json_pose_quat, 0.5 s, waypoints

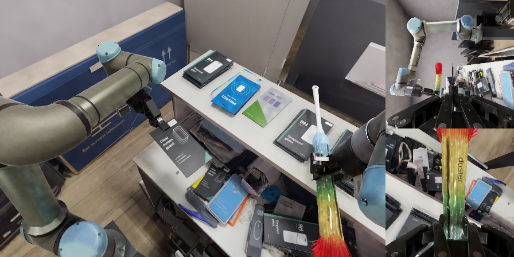R 528 -77 417, 11 7 -99, -52 85 0, 36. L 383 358 347, -10 -99 -6, 1 6 -100, 3. Camera 151 -1 913, 42 41 -81, 70 -71 0
{"right": {"position": [0.528, -0.077, 0.417], "rotation": [0.063, -0.269, 0.961, 0.017], "gripper": 0.036}, "left": {"position": [0.383, 0.358, 0.347], "rotation": [0.034, -0.036, -0.726, 0.686], "gripper": 0.003}}

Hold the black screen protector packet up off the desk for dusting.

{"right": {"position": [0.550, -0.143, 0.415], "rotation": [0.033, -0.537, 0.843, 0.021], "gripper": 0.000}, "left": {"position": [0.410, 0.378, 0.378], "rotation": [0.087, -0.103, -0.759, 0.637], "gripper": 0.000}}
